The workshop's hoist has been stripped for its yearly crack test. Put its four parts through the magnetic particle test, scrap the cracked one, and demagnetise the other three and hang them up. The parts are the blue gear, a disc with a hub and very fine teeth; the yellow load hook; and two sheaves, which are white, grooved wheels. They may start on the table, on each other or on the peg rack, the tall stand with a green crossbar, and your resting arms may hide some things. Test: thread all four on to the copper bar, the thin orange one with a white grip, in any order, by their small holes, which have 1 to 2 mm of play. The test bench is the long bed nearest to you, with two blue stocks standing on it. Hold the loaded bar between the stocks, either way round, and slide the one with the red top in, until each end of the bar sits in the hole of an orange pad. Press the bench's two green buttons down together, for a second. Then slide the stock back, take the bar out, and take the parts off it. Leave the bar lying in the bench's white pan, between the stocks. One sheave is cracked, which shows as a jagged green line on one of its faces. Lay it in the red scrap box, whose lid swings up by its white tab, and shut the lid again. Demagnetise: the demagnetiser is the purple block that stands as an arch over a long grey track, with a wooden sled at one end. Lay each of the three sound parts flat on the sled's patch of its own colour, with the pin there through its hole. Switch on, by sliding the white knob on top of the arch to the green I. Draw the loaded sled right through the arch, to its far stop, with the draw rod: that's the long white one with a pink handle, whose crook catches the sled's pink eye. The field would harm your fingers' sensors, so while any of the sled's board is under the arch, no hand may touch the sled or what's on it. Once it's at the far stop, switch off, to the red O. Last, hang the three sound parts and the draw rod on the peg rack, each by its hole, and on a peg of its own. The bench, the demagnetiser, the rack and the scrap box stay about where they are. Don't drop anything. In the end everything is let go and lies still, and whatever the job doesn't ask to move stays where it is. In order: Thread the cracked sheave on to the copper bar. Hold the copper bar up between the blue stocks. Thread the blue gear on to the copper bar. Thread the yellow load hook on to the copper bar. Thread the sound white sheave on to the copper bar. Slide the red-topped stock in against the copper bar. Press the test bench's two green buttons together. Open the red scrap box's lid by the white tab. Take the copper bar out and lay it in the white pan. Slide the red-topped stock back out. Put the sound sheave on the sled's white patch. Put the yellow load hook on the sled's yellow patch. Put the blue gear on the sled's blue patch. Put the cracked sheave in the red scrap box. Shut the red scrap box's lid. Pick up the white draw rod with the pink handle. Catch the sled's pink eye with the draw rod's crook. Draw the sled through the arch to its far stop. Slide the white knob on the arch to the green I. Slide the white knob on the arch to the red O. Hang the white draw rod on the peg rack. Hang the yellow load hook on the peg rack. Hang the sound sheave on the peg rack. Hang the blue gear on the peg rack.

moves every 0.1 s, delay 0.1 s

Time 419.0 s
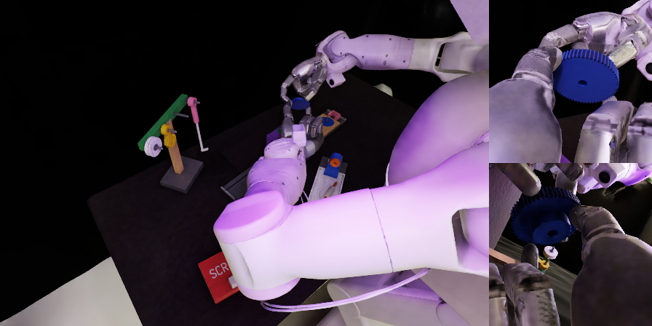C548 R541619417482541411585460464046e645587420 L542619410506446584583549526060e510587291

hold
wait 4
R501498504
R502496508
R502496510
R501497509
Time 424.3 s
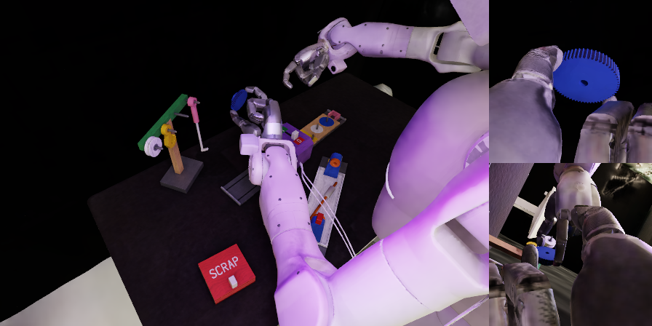C548 R544614428482541411585460465047e641581421 L491610400416491554544431558059e535615276

L445505465509486476490e521511495
L458507468508490482490e517508495
L477505479505494490490e510505497
L493503493501498496490e504502499
hold
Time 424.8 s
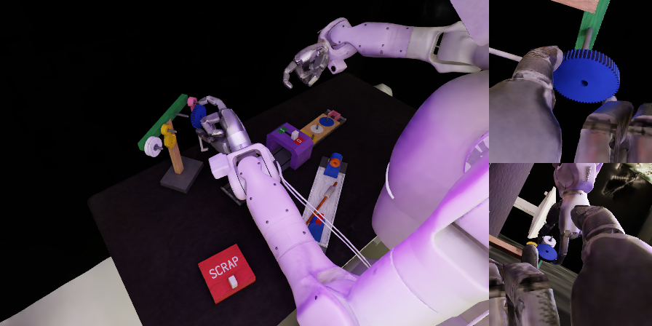C548 R544614428482541411585460465047e641581421 L473612386408510539514417554059e543619275

hold
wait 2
L499500499
L497501499
L497502500e513507507
L498500500e517509510
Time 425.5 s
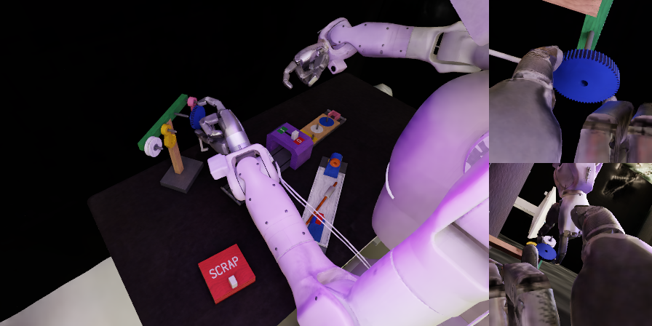C548 R544614428482541411585460465047e641581421 L472612386408510539514417554059e544619275

L499502500
L498502500501501500490
L497502500
L498500499e512505508
Le512505508
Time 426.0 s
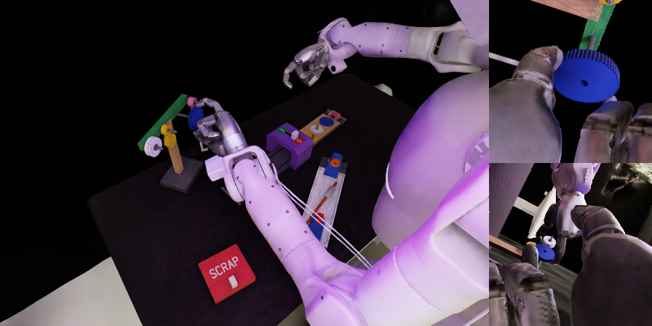C548 R544614428482541411585460465047e641581421 L471613386409510540514416553059e547621277

hold
hold
hold
L499500501500500501490
L497501502
L497500503500499501490
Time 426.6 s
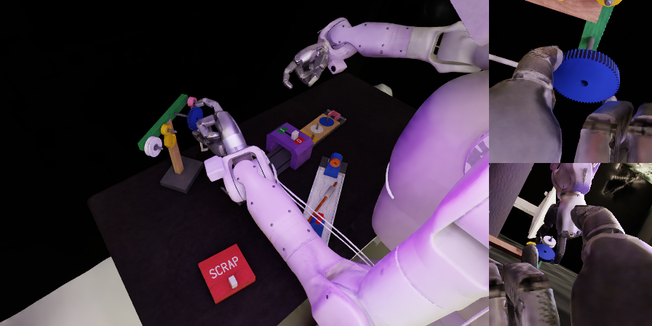C548 R544614428482541411585460465047e641581421 L471613386409509540514416553059e550622279

L497500503e505502509
L497500502e507503508
L498501501
L497501501
L496500502
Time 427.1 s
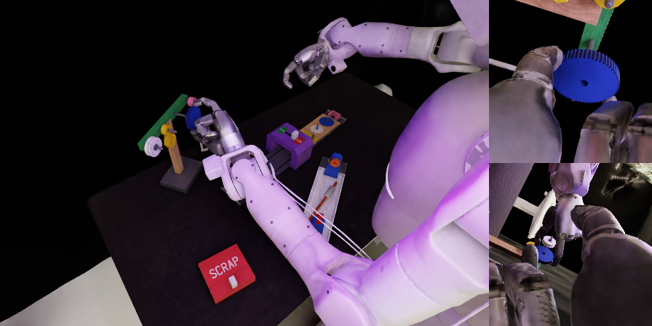C548 R544614428482541411585460465047e641581421 L469613387408509539514416553059e551623282

L496499502
L497500501
L497500501
L497500501e503501506
L496500501e504501507
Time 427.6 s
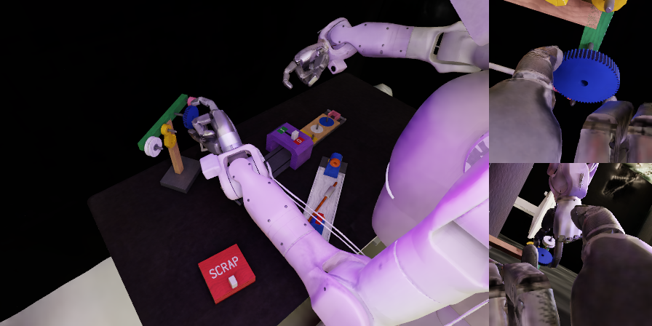C548 R544614428482541411585460465047e641581421 L467613388408509539515417553059e550623284

L496500501
L497500501
L497500501
L496500501
L496500501
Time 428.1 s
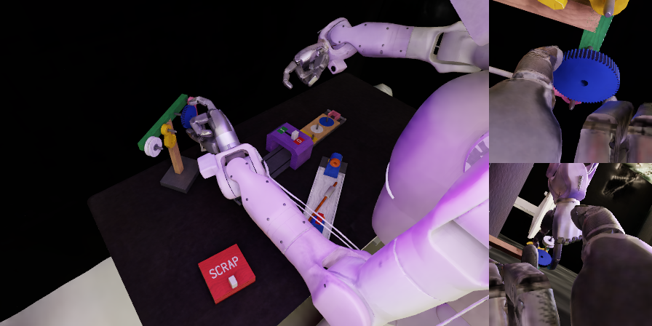C548 R544614428482541411585460465047e641581421 L466614388408509539514417553059e550623285

L496500501
L497500501
L497500501
L496500501
L496500501
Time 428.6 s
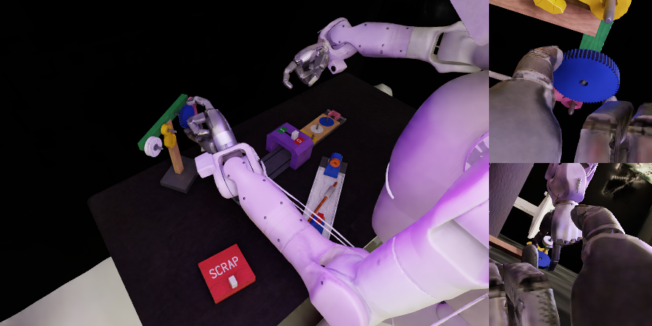C548 R544614428482541411585460465047e641581421 L465614389408509539514417553059e549623286

L496500501
L496499501
L496499501
L496500501
L496500501e502500506
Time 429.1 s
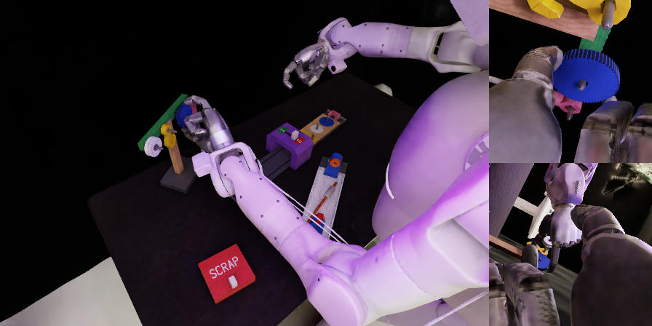C548 R544614428482541411585460465047e641581421 L463614390408509539515417553059e548622288

L496500501e502500506
L500500500
L500500500
hold
hold
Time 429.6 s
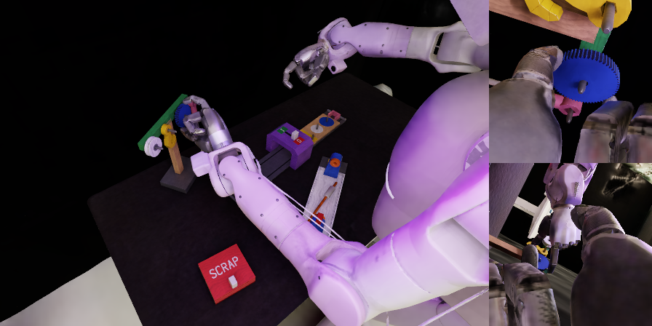C548 R544614428482541411585460465047e641581421 L462614390408509539514416553059e549622289

hold
hold
L500500500500500500519
L500500500500500500519
L500500500500500500516
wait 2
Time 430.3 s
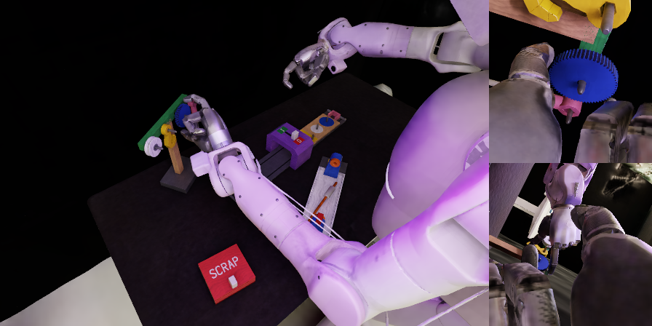C548 R544614428482541411585460465047e641581421 L462614390408509539515416553072e549622288

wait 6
L508500497e505502495
L526499491e517506484
L538498486e526508477
L531498488e521505481
L513500495e509502492
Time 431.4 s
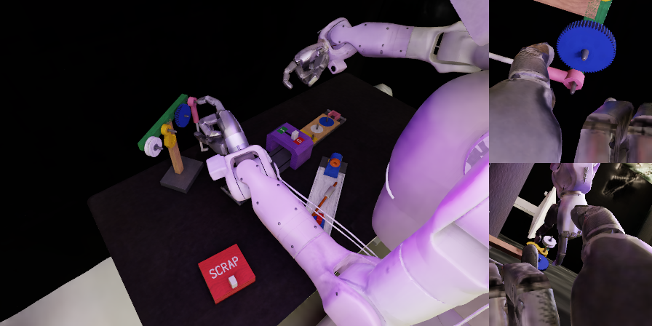C548 R544614428482541411585460465047e641581421 L474612385408509539515416553072e556624283

L502501499
hold
hold
hold
hold
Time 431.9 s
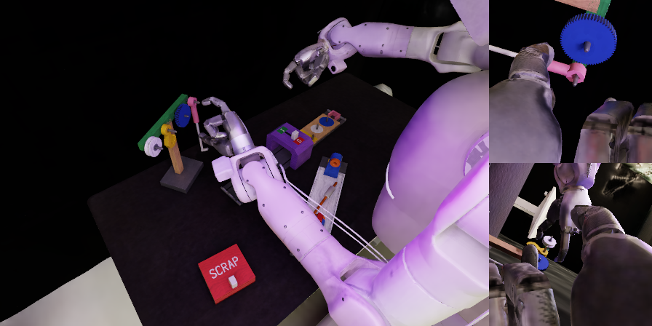C548 R544614428482541411585460465047e641581421 L475612385408509539515416553072e557625281

hold
hold
hold
hold
hold
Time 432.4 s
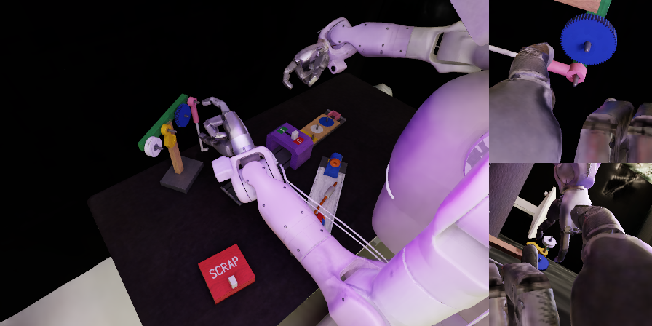C548 R544614428482541411585460465047e641581421 L475612385408509539515416553072e558625281

hold
hold
hold
hold
hold
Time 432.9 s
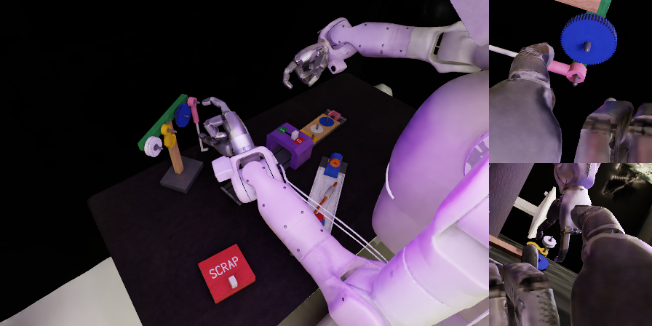C548 R544614428482541411585460465047e641581421 L475612385408509539515416553072e558625281

done
